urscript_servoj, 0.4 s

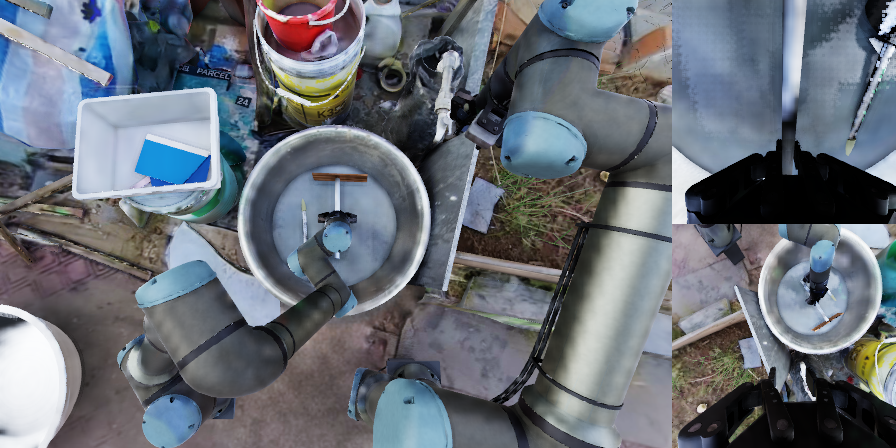R joints 75 -77 60 -77 -93 21, 600 -340 641, 7 -5 -100, 57 82 0, 46. L joints 36 -48 108 -166 -71 -50, 557 -78 131, 42 0 -91, 1 100 0, 18. Camera 314 -74 1202, 19 0 -98, 0 -100 0
servoj([1.3161, -1.3484, 1.0419, -1.3512, -1.6145, 0.3614]) # right
rq_move(122) # right
servoj([0.6283, -0.8461, 1.8895, -2.8926, -1.2340, -0.8763]) # left
rq_move(204) # left

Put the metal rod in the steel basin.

rq_move(123) # right
servoj([0.6249, -0.7398, 1.8705, -2.9792, -1.2330, -0.8800]) # left
rq_move(255) # left
